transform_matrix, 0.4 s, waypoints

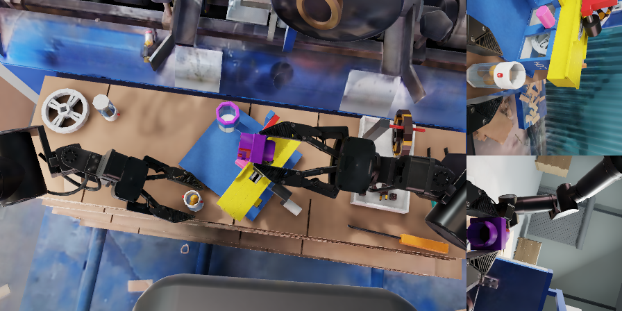R 311 5 194, 0 100 7, 97 -2 26, 42. L 246 120 -39, -11 -90 -42, -99 12 1, 53. Camera 148 24 773, 25 4 -97, 16 -99 0
right matrix: -0.260 0.966 -0.002 0.311 -0.065 -0.016 0.998 0.005 0.963 0.260 0.067 0.194; gripper: 0.042
left matrix: -0.046 -0.992 -0.113 0.246 -0.416 0.122 -0.901 0.120 0.908 0.005 -0.418 -0.039; gripper: 0.053

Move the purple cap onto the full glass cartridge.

right matrix: -0.260 0.966 -0.002 0.311 -0.065 -0.015 0.998 0.006 0.964 0.259 0.067 0.194; gripper: 0.030
left matrix: -0.044 -0.993 -0.106 0.246 -0.416 0.114 -0.902 0.119 0.908 0.005 -0.418 -0.039; gripper: 0.019
